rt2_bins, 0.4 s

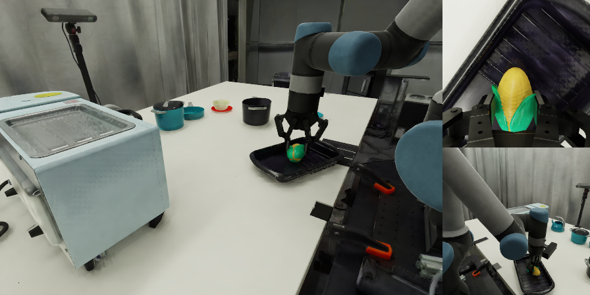R 363 -99 45, 0 4 -100, -98 -21 -1, 37. Camera 187 496 348, 52 -72 -45, -82 -58 -3

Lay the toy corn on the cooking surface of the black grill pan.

0 128 128 128 128 128 128 255
